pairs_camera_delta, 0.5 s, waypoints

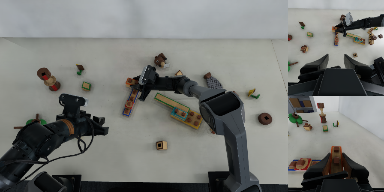R -42 -58 906, -82 -5 57, 33 -86 39, 31. L -155 73 646, 33 -9 94, 93 20 -31, 44. Camera 849, 0 -42 -91

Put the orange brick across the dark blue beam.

R: position x=+7 y=+11 z=+9 rotation rx=-1.0 ry=+0.5 rz=-0.1 grip=-31 | L: position x=+0 y=+0 z=+0 grip=+1
